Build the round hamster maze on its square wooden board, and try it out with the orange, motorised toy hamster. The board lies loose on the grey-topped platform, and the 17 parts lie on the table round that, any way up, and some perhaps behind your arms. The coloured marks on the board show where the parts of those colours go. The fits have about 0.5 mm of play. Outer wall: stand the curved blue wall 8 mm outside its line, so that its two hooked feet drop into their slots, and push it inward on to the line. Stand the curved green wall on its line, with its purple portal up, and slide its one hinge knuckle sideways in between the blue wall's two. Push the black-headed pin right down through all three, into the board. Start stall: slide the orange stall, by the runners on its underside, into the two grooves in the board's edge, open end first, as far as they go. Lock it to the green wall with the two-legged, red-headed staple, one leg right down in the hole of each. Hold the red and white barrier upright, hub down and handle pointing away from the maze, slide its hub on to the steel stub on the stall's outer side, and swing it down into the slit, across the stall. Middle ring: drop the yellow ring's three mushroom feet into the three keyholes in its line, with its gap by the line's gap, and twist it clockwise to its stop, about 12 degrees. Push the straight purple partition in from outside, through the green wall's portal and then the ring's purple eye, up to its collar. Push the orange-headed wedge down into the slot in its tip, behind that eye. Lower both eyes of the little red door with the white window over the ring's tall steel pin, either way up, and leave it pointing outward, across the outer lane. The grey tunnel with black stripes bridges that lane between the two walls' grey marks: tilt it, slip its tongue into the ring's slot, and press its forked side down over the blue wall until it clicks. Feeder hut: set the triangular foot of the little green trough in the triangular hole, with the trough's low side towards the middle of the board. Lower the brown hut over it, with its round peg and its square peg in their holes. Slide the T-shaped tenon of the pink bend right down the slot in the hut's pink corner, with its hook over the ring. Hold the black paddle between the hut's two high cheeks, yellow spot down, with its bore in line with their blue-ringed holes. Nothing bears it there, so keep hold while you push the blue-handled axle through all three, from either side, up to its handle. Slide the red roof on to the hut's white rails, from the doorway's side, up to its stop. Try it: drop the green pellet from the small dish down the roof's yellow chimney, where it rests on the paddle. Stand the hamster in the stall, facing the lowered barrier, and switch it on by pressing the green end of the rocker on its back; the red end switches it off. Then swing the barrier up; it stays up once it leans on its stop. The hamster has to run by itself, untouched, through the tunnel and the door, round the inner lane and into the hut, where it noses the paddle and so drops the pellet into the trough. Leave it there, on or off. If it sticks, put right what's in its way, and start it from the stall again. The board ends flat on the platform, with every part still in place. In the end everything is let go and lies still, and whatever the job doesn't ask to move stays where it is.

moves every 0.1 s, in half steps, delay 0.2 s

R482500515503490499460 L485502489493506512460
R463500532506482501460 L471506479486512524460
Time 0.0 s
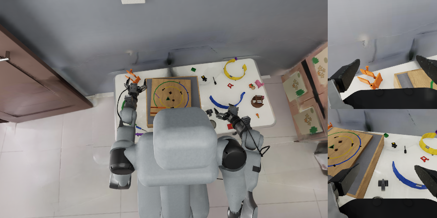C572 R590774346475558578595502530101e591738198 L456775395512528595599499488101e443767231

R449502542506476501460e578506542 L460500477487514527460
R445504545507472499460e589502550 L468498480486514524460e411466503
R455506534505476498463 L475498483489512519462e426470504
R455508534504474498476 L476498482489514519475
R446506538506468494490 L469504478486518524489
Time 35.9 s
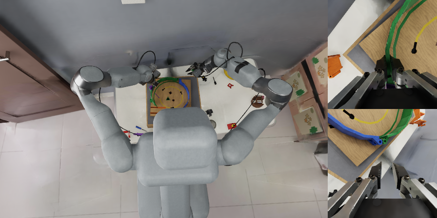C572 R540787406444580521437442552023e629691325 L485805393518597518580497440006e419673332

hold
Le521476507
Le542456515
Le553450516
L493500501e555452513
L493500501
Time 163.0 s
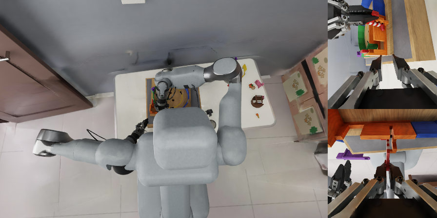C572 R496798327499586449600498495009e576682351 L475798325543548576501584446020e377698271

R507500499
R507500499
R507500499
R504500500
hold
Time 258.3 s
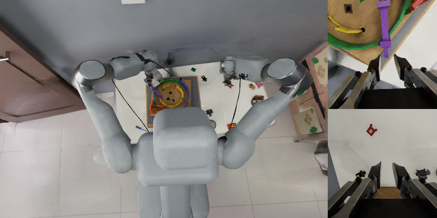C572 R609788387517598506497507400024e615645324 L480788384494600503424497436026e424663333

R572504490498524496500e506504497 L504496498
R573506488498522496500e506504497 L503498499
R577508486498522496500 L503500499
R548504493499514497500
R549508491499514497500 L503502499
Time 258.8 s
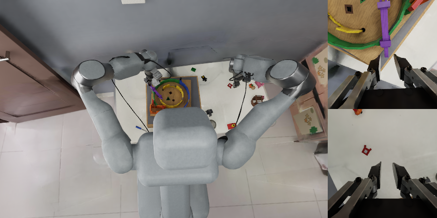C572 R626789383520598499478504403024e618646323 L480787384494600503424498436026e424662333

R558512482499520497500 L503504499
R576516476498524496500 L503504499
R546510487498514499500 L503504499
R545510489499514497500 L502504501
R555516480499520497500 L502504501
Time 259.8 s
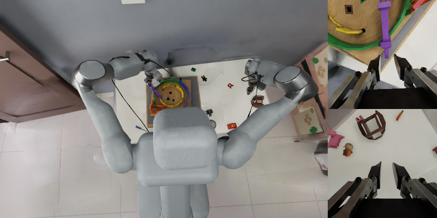C572 R652796372521597488449501414024e625655320 L480788384495600503424498436026e424663333

R553534468497524498500 L500504500
R552540469498524499500 L499504502
R552542465499524497500 L497506501
R535526479499514497500 L498504499
R530528480499514497500
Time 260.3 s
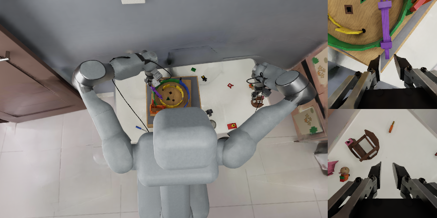C572 R664805363518597481431499428024e630662320 L480789384495600503423498436026e424663333

R535538474501522498500 L500504500
R547548458499526497500 L500504500
R535530474499516497500e497522510
R525524480501514498500e494518510 L497502501
R527526476499516497500 L497504501
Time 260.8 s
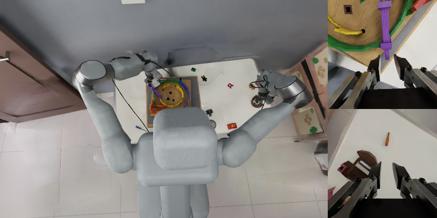C572 R671814354515596477419498441024e633671319 L480790384495600503423498436026e424664333

R530530467499516497500
R524524474501514498500
R514514487501510498500
R511514493e492510509
R510516494501504498500e490510513 L500502500
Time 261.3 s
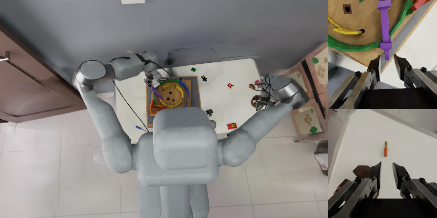C572 R675820347512596475412499452024e633676320 L480790384495600503423498436026e424664333

R514512492
R513510493
R509510496501502498500
R509512496 L500502500
R509512496500502500500
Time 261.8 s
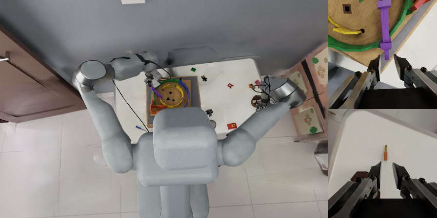C572 R677823345512596475411499455024e632678321 L480790384495600503423498436026e424664333

R508510498
R506504501
R503500502
R502500504
hold
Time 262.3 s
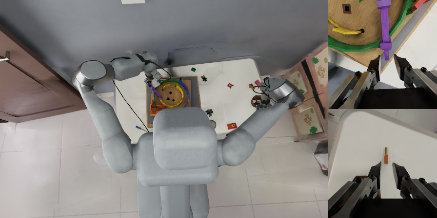C572 R678826344511596474410499456024e632681321 L480790384495600503423498436026e424664333

R502500504
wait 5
R501504498498502496500
R501510498496500495500
R498512499495498497500
R501508498
R502508497495500497500
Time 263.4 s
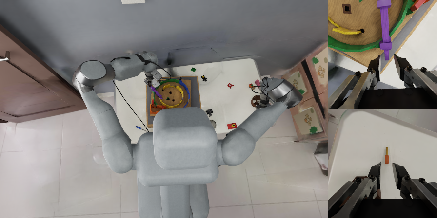C572 R678827344513595473410500456024e631682323 L480790384495600503423498436026e424664333

R499510497493500496500e477516524
R497512498493500496500e474518526
R505508496
R507508492
R506508494
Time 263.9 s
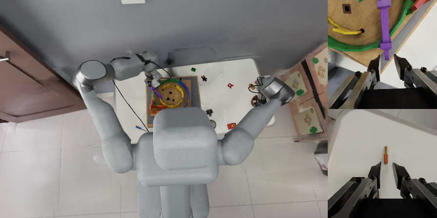C572 R677829344515594469410500456024e627686327 L480790384495600503423498436026e424664333

R503510495
R502512497
R502512497
R502512497
R501510498
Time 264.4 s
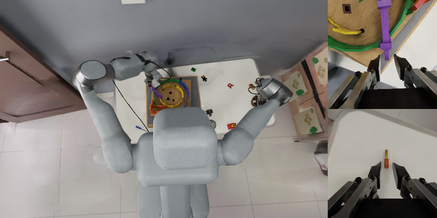C572 R679832342516593468410500456024e627688327 L480790384495600503423498436026e424664333

R500506500
R500500500
R500500500
R500498500
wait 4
R501500498
R501502498
R500504500
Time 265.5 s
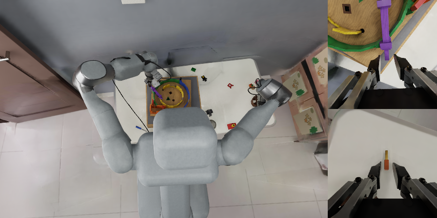C572 R679833342516593468410500456025e627690327 L480790384495600503423498436026e424664333

R500504500499500502500
R500500500500500500500
hold
hold
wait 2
R498500499499500502475
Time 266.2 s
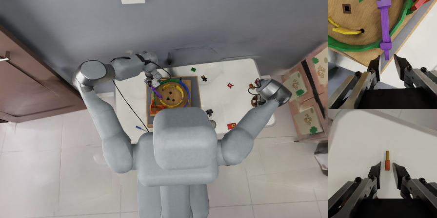C572 R679833342516593468410500456025e627690327 L480790384495600503423498436026e424664333

R498500499499500502475
R502500501500500500485
R502500501500500500493
R502500501500500500493
R503498502500500500493
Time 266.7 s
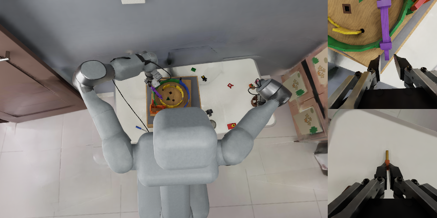C572 R679833342515593468410499456008e627690327 L480790384495600503423498436026e424664333

hold
hold
hold
hold
hold
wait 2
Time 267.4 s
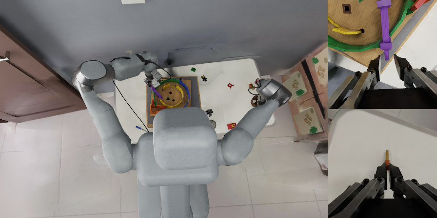C572 R679833342515593468410499456008e627689327 L480790384495600503423498436026e424664333

R495478504
R490456506
R468436523
R451426534
R436422544
R432420547
R432422547
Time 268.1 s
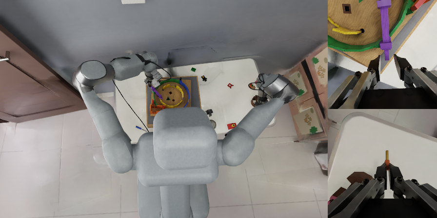C572 R673819346515593467410499457008e626677327 L480790384495600503423498436026e424664333

R432422547e459434516
R429426545506498506493e464430507
R430428543509498508493
R423434539515498513493
R413440540524498518493
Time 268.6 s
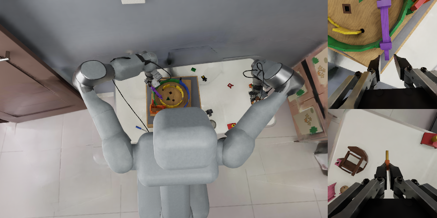C572 R655800358513594470410498456008e620660328 L480790384495600503423498436026e424664333

R418454532522498517493
R424466521518496517493e499454469
R426470520516496516493e493460475
R465480510508498507493
R457486510508500507493
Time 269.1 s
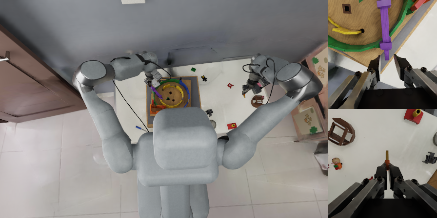C572 R636788367500599487412494453008e622646318 L480790384495600503423498436026e424664333

R441484515513498510493
R425478519517496514493
R453486510509498508493
R452490507509498508493e496484491
R438488513513498510493e499484486
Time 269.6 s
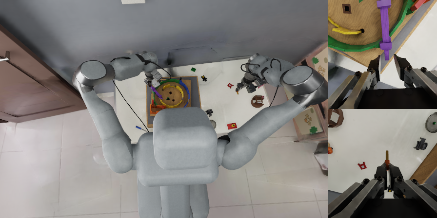C572 R623784371492600498413492451008e623641313 L480790384495600503423498436026e424664333

R428486510515498511493
R453490506509498508493
R450494504507498508493
R436492512513498510493
R421492510516496512493
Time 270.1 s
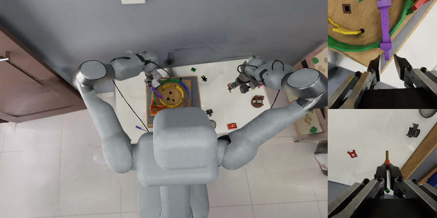C572 R610782374485599507414491450008e625638309 L480790384495600503423498436026e424664333

R450494504509498508493
R451496502507498508493
R437496510513498510493
R421498506515496511493
R450498499508498507493
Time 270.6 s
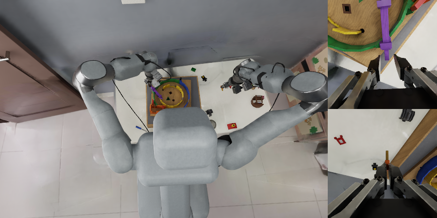C572 R596781377478596518416490447008e627639306 L480790384495600503423498436026e424664333

R450498499508498507493
R437498506513498510493e520524493
R419500500514496512493e523528497
R451500497508498507493
R449500497508498507493
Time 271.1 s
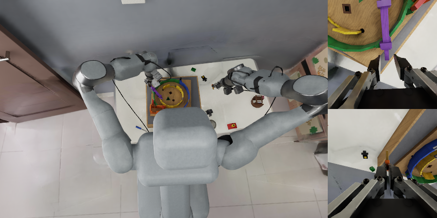C572 R581781379470591528417490445008e630642305 L480790384495600503423498436026e424664333

R436498503513498510493
R421500497515498511493
R452500496508498507493
R450500490508498507493
R436498499514498508493
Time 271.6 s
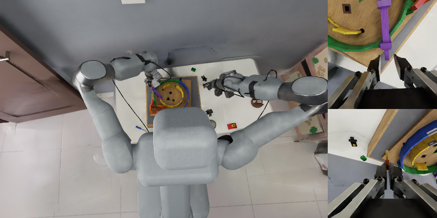C572 R567781380464585537419490442008e631646307 L480790384495600503423498436026e424664333

R419502489512496511493
R421502490515496511493
R423502491515498511493
R421502485515498511493
R422502483515496511493
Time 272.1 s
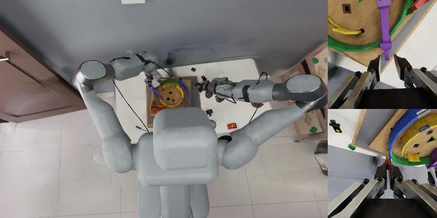C572 R550780381457576548420492441008e630651312 L480790384495600503423498436026e424664333

R422504479515496511493
R424504480515498511493
R422506475515498511493
R423504473516498512493
R425506469516498512493e469564547
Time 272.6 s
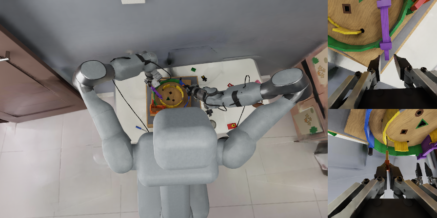C572 R531780380449563559421494438008e624660324 L480790384495600503423498436026e424664333

R428508469509498508493e471566543
R426508468506498506493
R423500473508498507493
R432508471e464558530
R442508476e478556519
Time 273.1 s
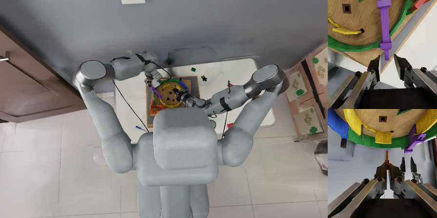C572 R513781374445551566422497437008e615673336 L480790384495600503423498436026e424664333

R453506482
R460502486
R469502489
R480506495e497532501
R486512497e506536497
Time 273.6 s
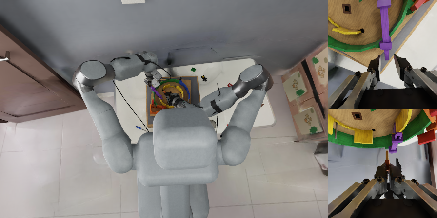C572 R501782369444551565423496437008e607682342 L480790384495600503423498436026e424664333

R491514500
R491510500
R491508500
R492508498e501520498
R491508500e504524498
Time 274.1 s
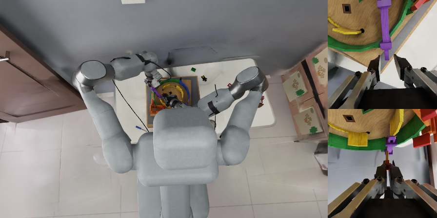C572 R497785368444551565423496437008e605689342 L480790384495600503423498436026e424664333

R497506501
hold
hold
hold
hold
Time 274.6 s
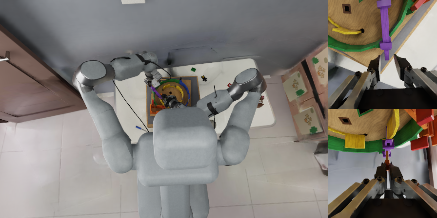C572 R496787368444551565423496437008e605692342 L480790384495600503423498436026e424664333

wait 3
R499502497499500497493
R497504494500500496493
R493504492502498497493
R493506489502498497493
R498508492
R497510494
R499512497
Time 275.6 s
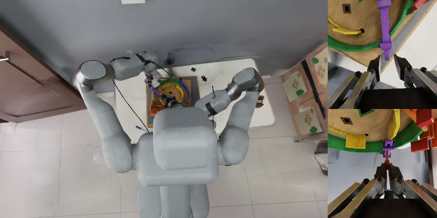C572 R496787367445551566423499437008e603693343 L480790384495600503423498436026e424664333

R499514497e505514496
R499512497e507514495
R500508500
hold
R498504499
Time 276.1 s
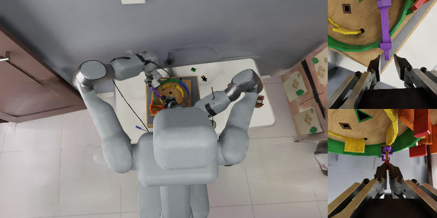C572 R496790366445552566423499437008e603696343 L480790384495600503423498436026e424664333

R498504499
R498506499
R498506499
R499512497
R499516497
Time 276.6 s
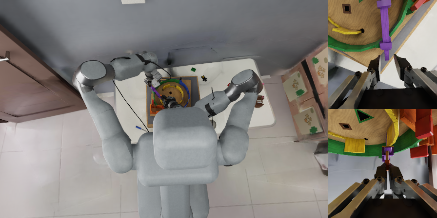C572 R496791367445551566423499437008e603696343 L480790384495600503423498436026e424664333

R502516497
R502512497
R502512497e507510495
R503512495e508512493
R503512495
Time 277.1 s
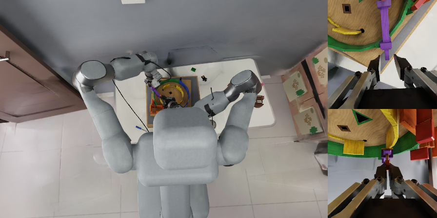C572 R495792367445551566423499436008e602698343 L480790384495600503423498436026e424664333

R503510495
R503510495
R505510496
R505510496
R505510496
R505508496
R505508496
R503508495
R503506495
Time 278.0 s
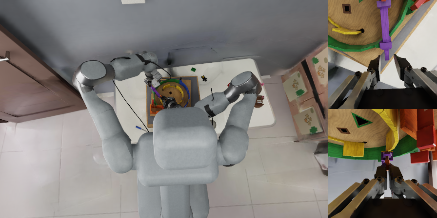C572 R495794367445551566423499436008e603700342 L480790384495600503423498436026e424664333

R503506495
R503506495
R503506495
R503506495
R505506496
R505506496498500499517
R503506495498500499517
R501502498498500499514
R496494502
R494490503
R494490503
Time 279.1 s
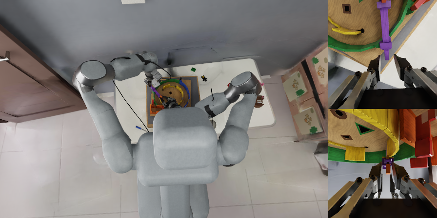C572 R497796366446553565423499437023e603700342 L480790384495600503423498436026e424664333

R494490503
R494492503
R494492503
R494492503
R494490503
R494490503
R495494502
R496494500
R497494501
R495494502
R496494502
R496494502
R496494502
R496494502
R496494502
R497496501
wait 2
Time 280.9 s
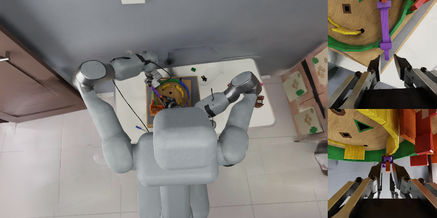C572 R496795366446552566423499437024e604699342 L480790384495600503423498436026e424664333

R507494495
R516488488
R524482477
R528478470
R537480475496502500500
R544484483491504500500
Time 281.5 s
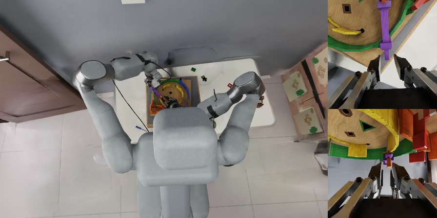C572 R499792364445552566423499436024e607697340 L480790384495600503423498436026e424664333

R556490502487510499530
R566496514482514499530
R560496520484514500521
R559494522486514501506
R563496522484514500500
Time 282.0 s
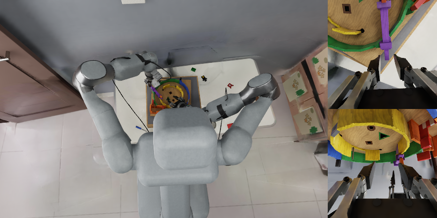C572 R513790362451560563418492443050e620690333 L480790384495600503423498436026e424664333

R568496527485514498500
R567496528485516498500
R569498528485518498500
R562496528487516499500
R561496530488516500500
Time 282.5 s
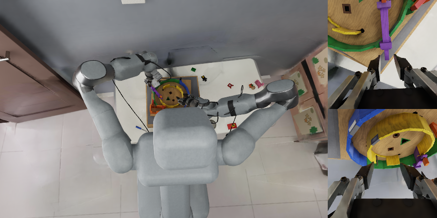C572 R530790367459570559411485457053e632682321 L480790384495600503423498436026e424664333

R566496533488516500500
R570498530487516499500
R571496533488518498500
R571496533488520498500
R563496531489518499500
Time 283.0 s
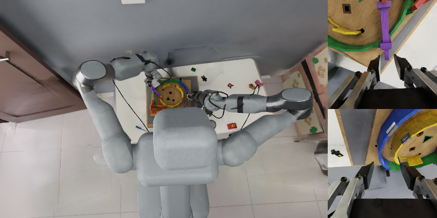C572 R547790372468578553406480472053e641679310 L480790384495600503423498436026e424664333

R564496529489518499500
R568498529489518499500
R571496533490518497500
R572498531489520496500
R574500532489522496500
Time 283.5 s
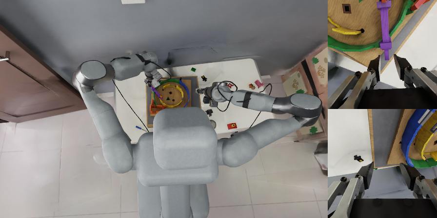C572 R563790377477585548403479490053e644677303 L480790384495600503423498436026e424664333

R570500530490520497500
R568504529490520497500
R571508529490520497500
R573508530491518495500
R571512529491520495500
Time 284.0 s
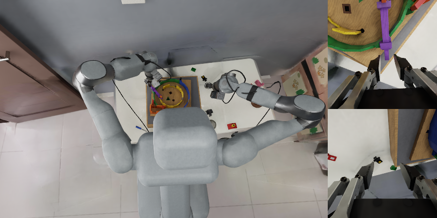C572 R580791383487590541402481509053e645676301 L480790384495600503423498436026e424664333

R571516529491520495500
R570518526491520495500
R571524524490522494500
R569530525491522492500
R562530524492520493500
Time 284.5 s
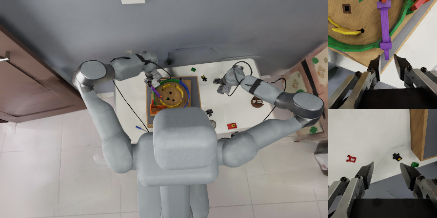C572 R597795388496594535405486528053e644676303 L480790384495600503423498436026e424664333

R558536519492520493500
R561542518491520492500
R561544518491520492500
R561546518492522491500
R558550519493524489500
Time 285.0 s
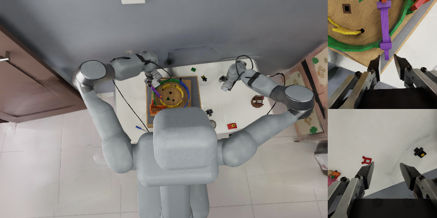C572 R611804393507596527411494545053e639678311 L480790384495600503423498436026e424664333

R550546517493520492500
R548544513493518492500
R545540514493518492500
R537534512495514493500
R533528512497512494500
